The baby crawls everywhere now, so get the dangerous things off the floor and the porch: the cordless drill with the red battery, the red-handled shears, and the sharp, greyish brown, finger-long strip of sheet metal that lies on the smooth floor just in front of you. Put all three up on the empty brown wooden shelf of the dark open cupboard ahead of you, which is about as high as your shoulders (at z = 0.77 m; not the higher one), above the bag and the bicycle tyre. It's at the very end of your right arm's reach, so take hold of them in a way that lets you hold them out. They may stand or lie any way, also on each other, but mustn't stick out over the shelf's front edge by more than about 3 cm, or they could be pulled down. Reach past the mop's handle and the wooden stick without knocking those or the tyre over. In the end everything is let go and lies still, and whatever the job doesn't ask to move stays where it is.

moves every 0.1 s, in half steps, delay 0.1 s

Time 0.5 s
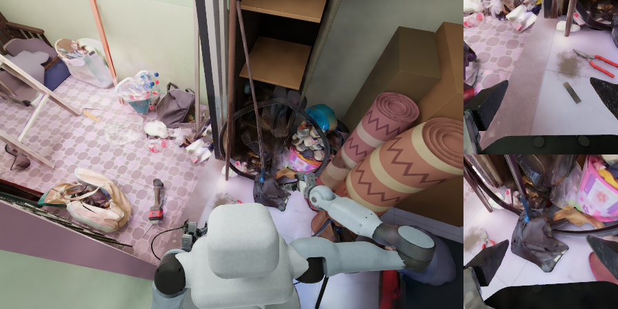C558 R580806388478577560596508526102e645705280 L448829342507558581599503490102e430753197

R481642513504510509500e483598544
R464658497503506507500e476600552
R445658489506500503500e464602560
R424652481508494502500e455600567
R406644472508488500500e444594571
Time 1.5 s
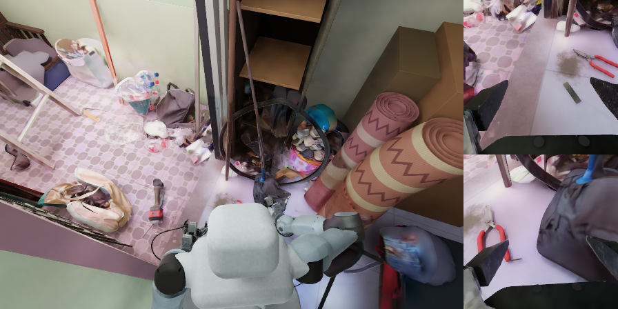C558 R536869382458559569588509546102e620751311 L448829342507558581599503490102e430753197

R402534471520466500500e428532555
R417520476518470501500e436524547
R435514479514474501500e448516539
R454506487512480500500e460510529
R474504495508488500500e477506516
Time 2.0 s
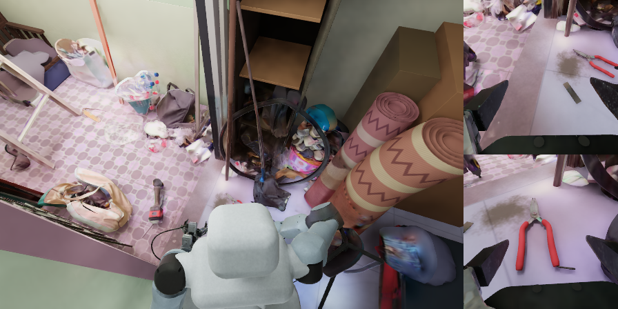C558 R515873376440548564574502568102e606757322 L448829342507558581599503490102e430753197

R494504499e491502506
hold
hold
hold
hold
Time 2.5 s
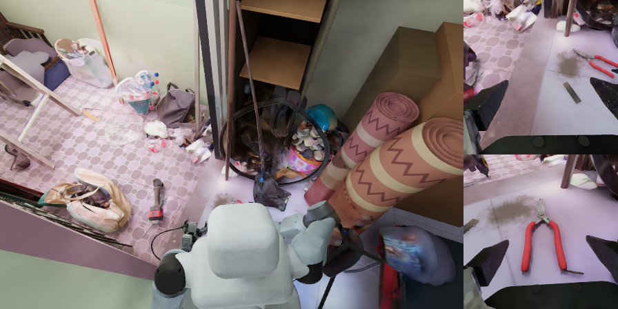C558 R514874376439548563572500569102e603759323 L448829342507558581599503490102e430753197

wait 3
R491514504500500500484
R484526507500500500484
R485526505500500500488
R491522504e495526475
R493520505e500526469
R497518504
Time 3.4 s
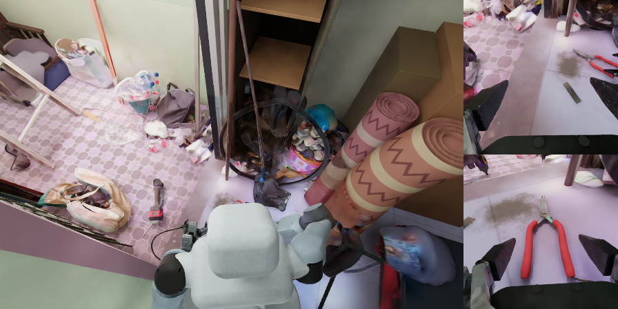C558 R510879377439547563572500569087e600763322 L448829342507558581599503490102e430753197

R497514504
R496512501
R496512499e500516480
R496510499e503516476
R500510502
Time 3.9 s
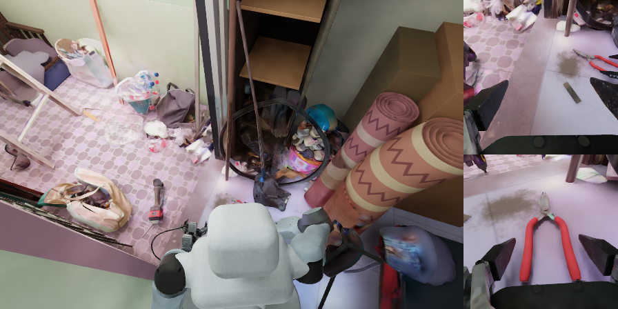C558 R509881378439547564572500569087e598766319 L448829342507558581599503490102e430753197

R501510504
R498506502500500500460
R500504498500500500460
R500502498500500500460
R500502498498500500460
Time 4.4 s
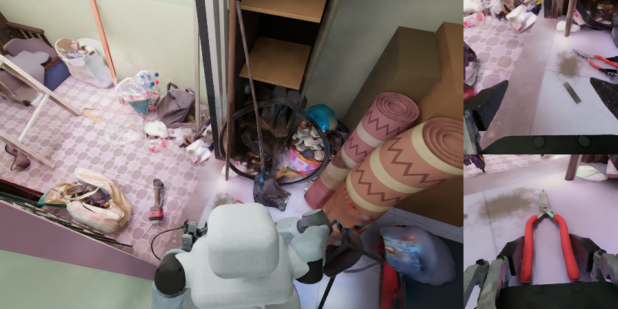C558 R509882379439547564572500569062e598768317 L448829342507558581599503490102e430753197

R500502498498500500460
R500502498500500500460
hold
hold
hold
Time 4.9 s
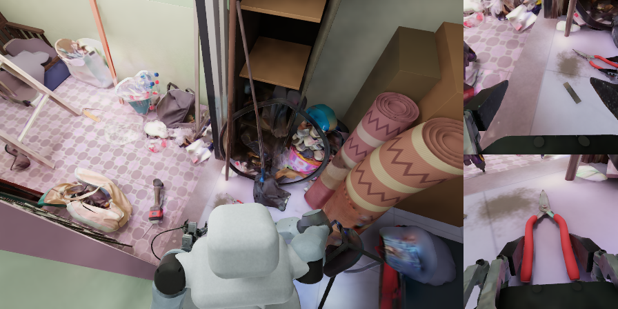C558 R509882379439547564572500569062e599766317 L448829342507558581599503490102e430753197

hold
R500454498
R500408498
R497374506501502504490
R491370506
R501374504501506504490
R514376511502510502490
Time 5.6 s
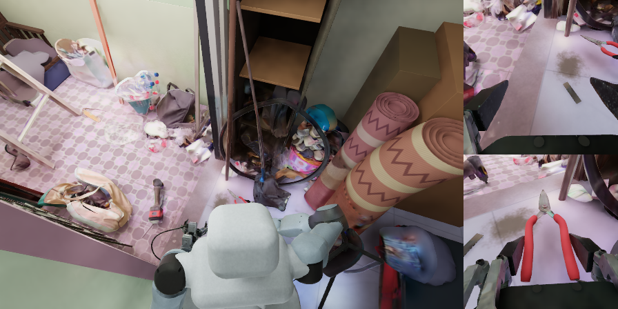C558 R513859379443549566575499566048e614753318 L448829342507558581599503490102e430753197

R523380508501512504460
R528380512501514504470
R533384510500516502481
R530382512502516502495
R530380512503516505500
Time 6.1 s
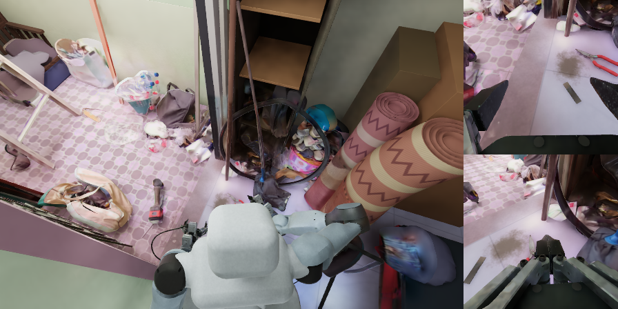C558 R523832381452549573583499555000e628737314 L448829342507558581599503490102e430753197

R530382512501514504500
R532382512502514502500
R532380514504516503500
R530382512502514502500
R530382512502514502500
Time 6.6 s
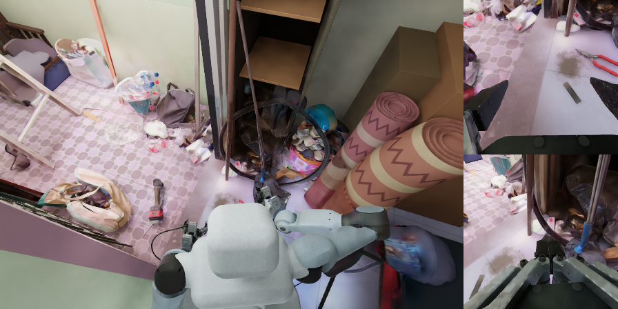C558 R533805383463549579591500542000e637723305 L448829342507558581599503490102e430753197

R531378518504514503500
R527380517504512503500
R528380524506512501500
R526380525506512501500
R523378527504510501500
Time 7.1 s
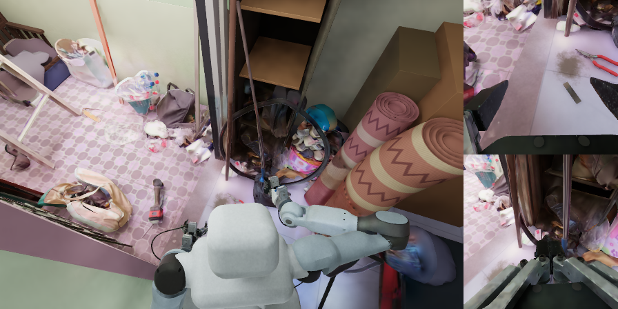C558 R542781387473549583595500531000e642713296 L448829342507558581599503490102e430753197

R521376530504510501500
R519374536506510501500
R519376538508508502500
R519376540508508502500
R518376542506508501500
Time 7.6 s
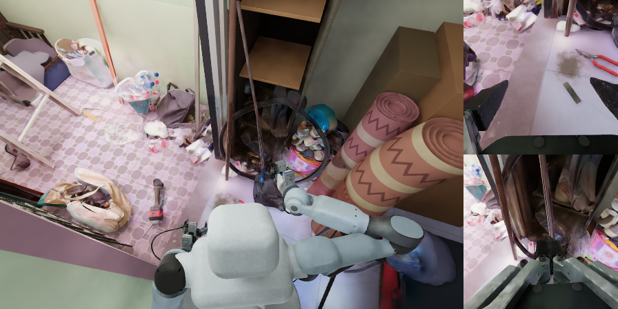C558 R549752394481550584598501522000e643707293 L448829342507558581599503490102e430753197

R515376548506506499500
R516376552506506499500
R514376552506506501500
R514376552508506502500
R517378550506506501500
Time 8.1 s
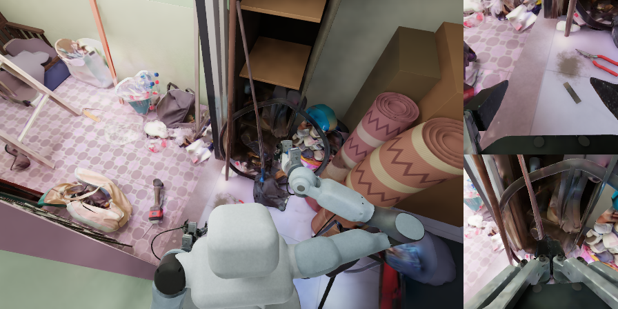C558 R552725405485549586599500517000e641703300 L448829342507558581599503490102e430753197

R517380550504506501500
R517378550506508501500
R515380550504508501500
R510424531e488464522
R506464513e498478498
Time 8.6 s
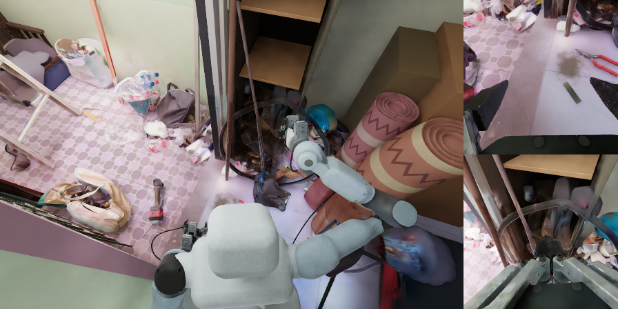C558 R555700416489548587599500513000e637698310 L448829342507558581599503490102e430753197

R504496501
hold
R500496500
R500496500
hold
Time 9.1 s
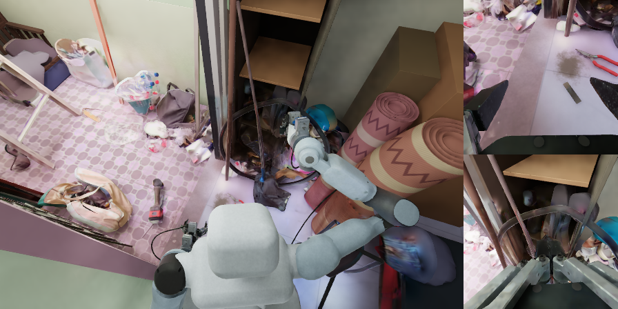C558 R556700416490548587599500512000e637696310 L448829342507558581599503490102e430753197

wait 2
R496522481500496500540
R489544461498490500540
R488552459496490497540
R488552459496492497540
R486556455496490497540
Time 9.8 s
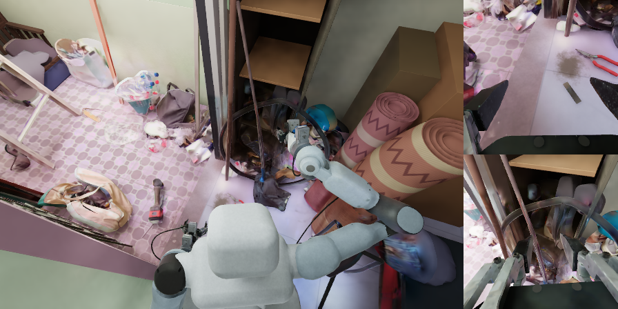C558 R554708408485549586598500518052e640698303 L448829342507558581599503490102e430753197

R488550459496490497536e514504458
R488552457496492499520e512502458
R490548457496492499508
R490546459496492497500
R492528476498494498500
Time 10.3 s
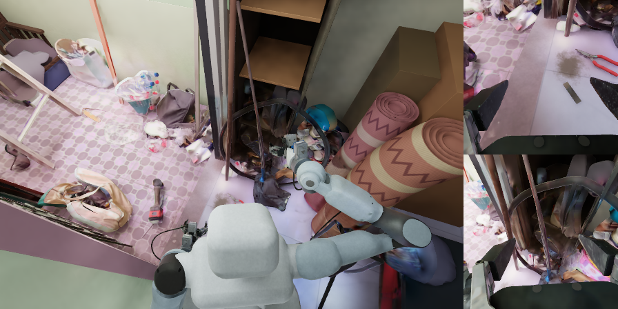C558 R551720398479551583597499525087e643700294 L448829342507558581599503490102e430753197

R492526480498494498500
R496526481
R494528478496496499500
R493522482
R497516485
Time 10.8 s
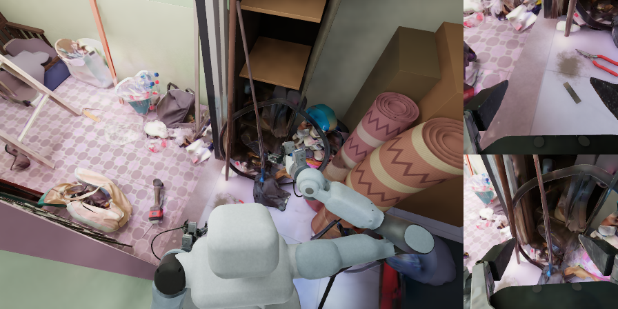C558 R550725394476552582596499528087e644702289 L448829342507558581599503490102e430753197

R496514487498496500500
R498512491
R500512492
R498514491
R498512491498498498500
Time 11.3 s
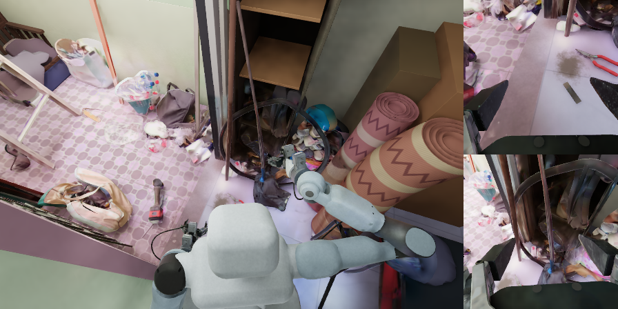C558 R549727392475553581595499530087e645702287 L448829342507558581599503490102e430753197

R498510491
R497506495
R498504498
R500504498
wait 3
R497510506498500502500e499500506
R488534522493500507500e495498526
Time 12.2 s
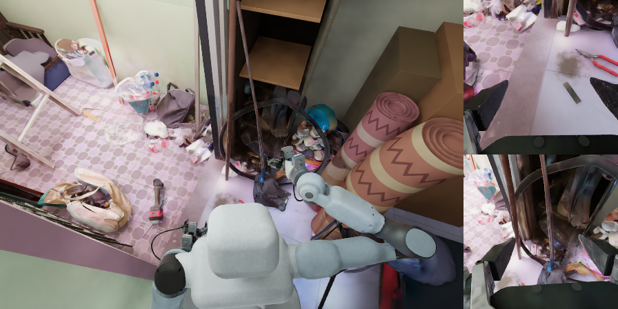C558 R549729391475554580595499531087e644702289 L448829342507558581599503490102e430753197

R479570545486504511500e490496551
R474616562479506512500e481498578
R466664571475508512500e471504596
R467712567474510509500e460514612
R467752553473508503500e446526620
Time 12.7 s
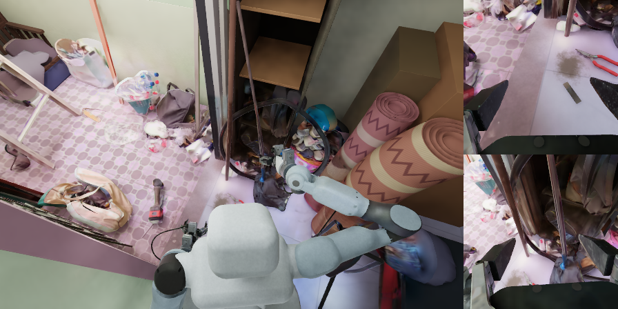C558 R539760406471562573596514526087e637705307 L448829342507558581599503490102e430753197

R472786527476504495500e432542621
R478800500484498489500e418558619
R480802466489490484500e405570610
R481784441496482481500e396580596
R477754420503472482500e392588577
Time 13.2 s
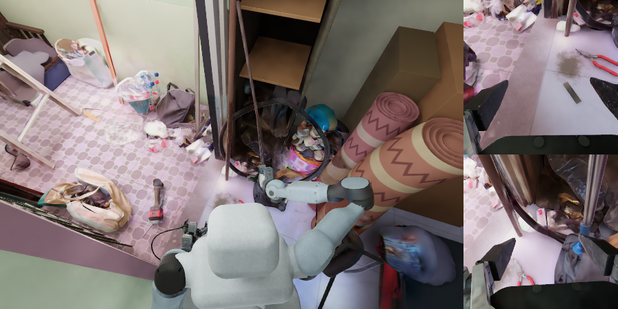C558 R529830405472571565595510530087e617718334 L448829342507558581599503490102e430753197

R469716406507462485500e391588558
R462678401508458489500e396582541
R457636406509458496500e406574525
R457600414508460500500e420562513
R466568434506468499500e440546507
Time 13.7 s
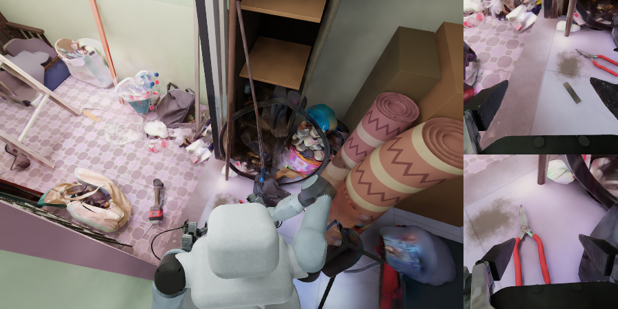C558 R516870381453567557578502563087e594736346 L448829342507558581599503490102e430753197

R481538464504482499500e465528501
R494514489502494500500e486512499
hold
R501500504
R499498504
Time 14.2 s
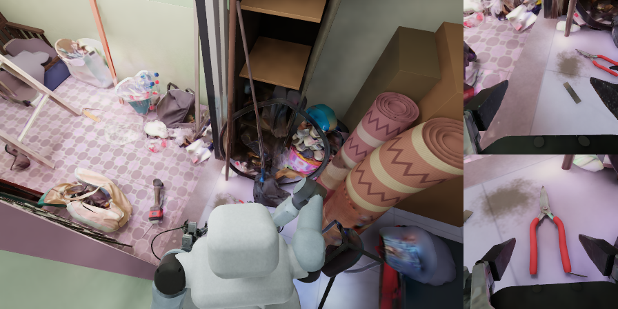C558 R514874376448566554573501569087e587742346 L448829342507558581599503490102e430753197

R499498504
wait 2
R492516511
R486528518
R484528517
R489524514e510530480
R491520513e515528476
R498518512
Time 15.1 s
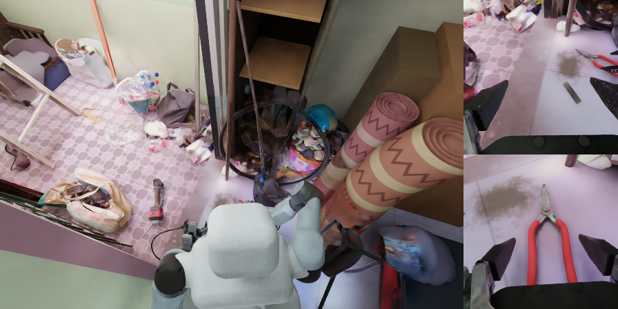C558 R510880380448566554572500569087e586746344 L448829342507558581599503490102e430753197

R494512509500500500500
R495512505
R495510503e507516487
R495510503e509516485
R499508504
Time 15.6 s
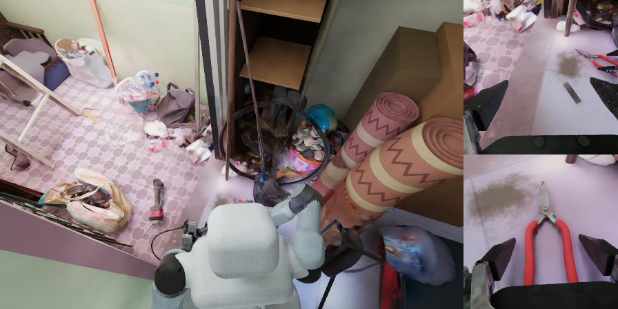C558 R509883382448566554572500569087e586750342 L448829342507558581599503490102e430753197

R499506504
R498508502
R498506500500498500460
R498504500500498500460e505506493
R500502500500500500460
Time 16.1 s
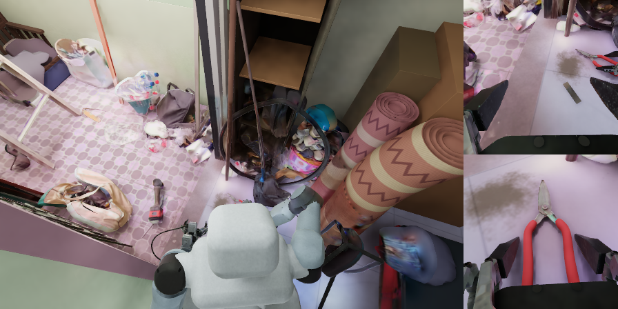C558 R508884382447566554571500570063e586751341 L448829342507558581599503490102e430753197

R502502498500502500460
R502502498500500500460
R502502498500500500460
R502502498
R502502498
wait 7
R502494498
R502486498
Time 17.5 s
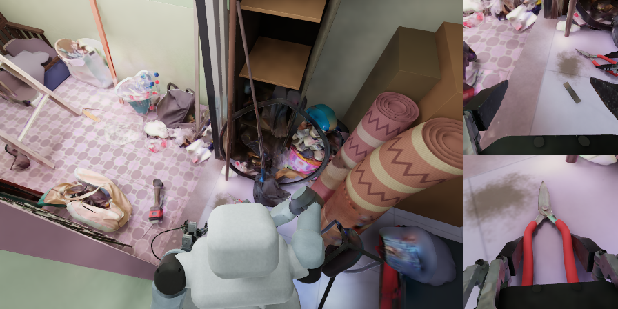C558 R509884382448566554572500569063e588751340 L448829342507558581599503490102e430753197

R498464500
R491444504
R486454510
R486476508
R489488506
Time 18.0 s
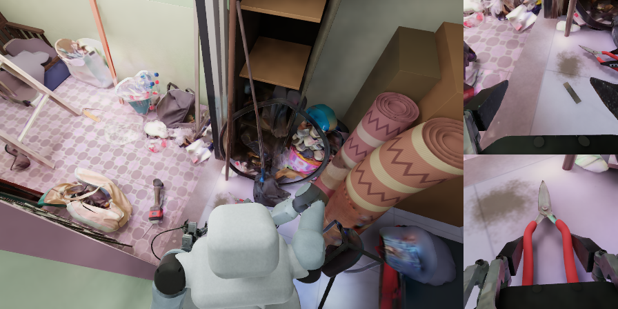C558 R510878381448567554572500569063e591747342 L448829342507558581599503490102e430753197

R490488508
R490488508
R493492507
R493494503
R495496503
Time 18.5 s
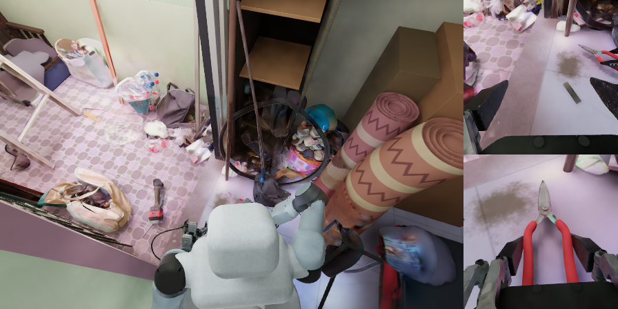C558 R509877382448566554572500569063e591746342 L448829342507558581599503490102e430753197

R496496501
hold
hold
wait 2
R500452500
R500404500
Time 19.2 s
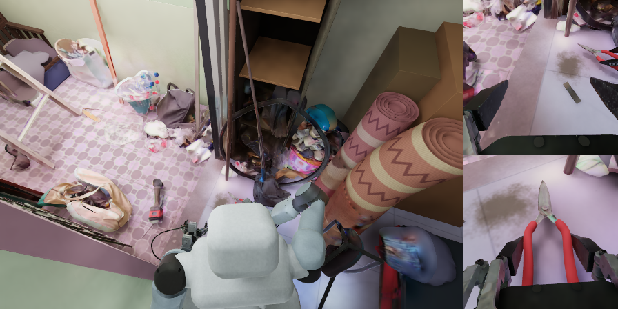C558 R509874382448566554572500569063e593742343 L448829342507558581599503490102e430753197

R509382504500504500490
R516382499500508502490
R531386498502512502490
R539390499504514503490
R543392500504516503490
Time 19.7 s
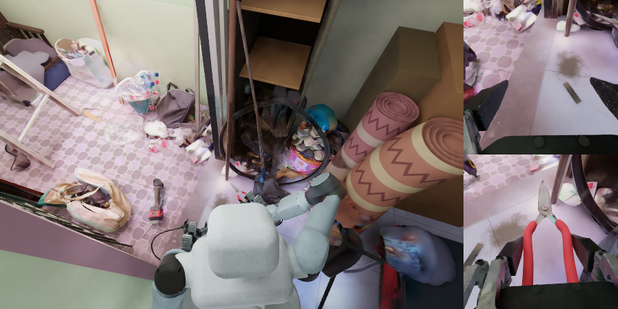C558 R514847384452564559577499564063e605726343 L448829342507558581599503490102e430753197

R543390500504516503490
R542390502504516503490
R542390502504516503490
R542390502504518503490
R542390502504518503490
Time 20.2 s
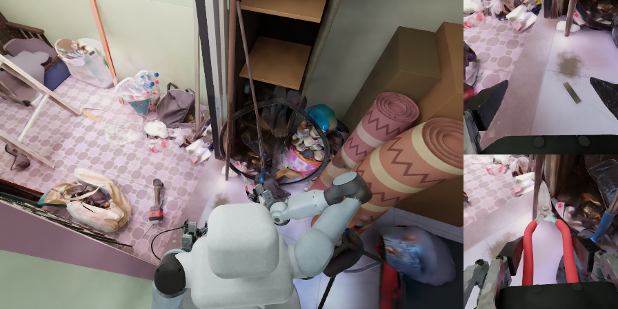C558 R527816386462560570587499549063e621708333 L448829342507558581599503490102e430753197

R540390504504516503490
R542388506506516503490
R539386508506516503490
R537388509504516503490
R531384516506514503490
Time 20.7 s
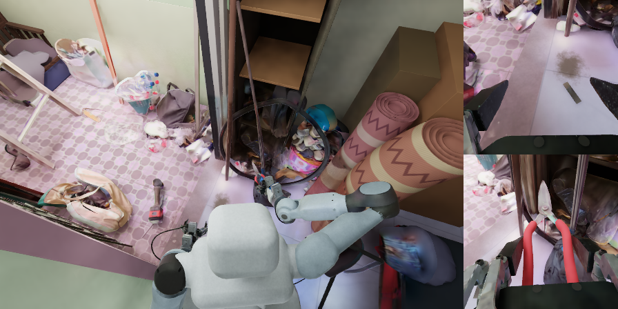C558 R539789388472558577594499535063e634697316 L448829342507558581599503490102e430753197

R529382520508512502490
R528382524506512501490
R526382525506510503490
R522376533507510503490
R522380533506510501490e509484465
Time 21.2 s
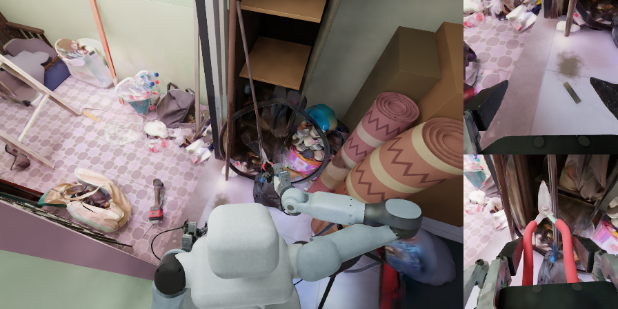C558 R547762393480556581597500524063e640692301 L448829342507558581599503490102e430753197

R517376538508508502490
R517376540508508502490
R518378546506508501490
R515378548506506499490
R517376550506506499490
